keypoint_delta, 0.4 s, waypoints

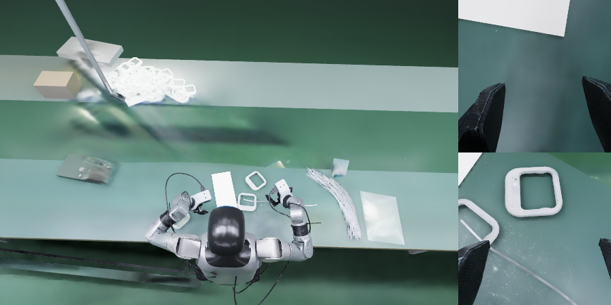R 229 1092 440, -40 65 65, 85 0 53, 82. L -102 1128 375, 49 86 15, 35 -4 -93, 55. Camera 1191, 1 86 51, 100 -1 0

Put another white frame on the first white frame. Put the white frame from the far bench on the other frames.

R488503533507514489505510492 L447489471506501513481498523
